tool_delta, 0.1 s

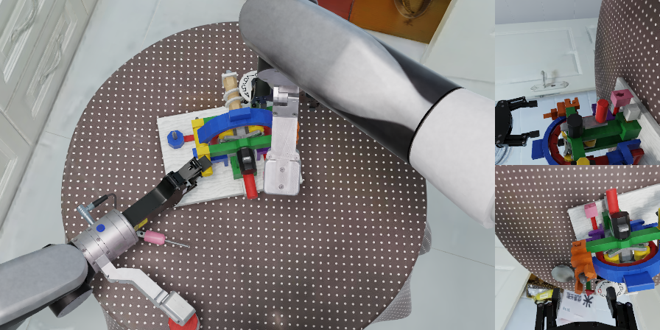R 56 870 386, 5 99 16, -100 4 8, 60. L -67 953 317, 74 13 66, -16 99 -2, 16. Camera 1075, 0 95 32, 100 0 0

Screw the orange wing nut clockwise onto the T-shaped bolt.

R501500501496501482501 L500500500500500500484
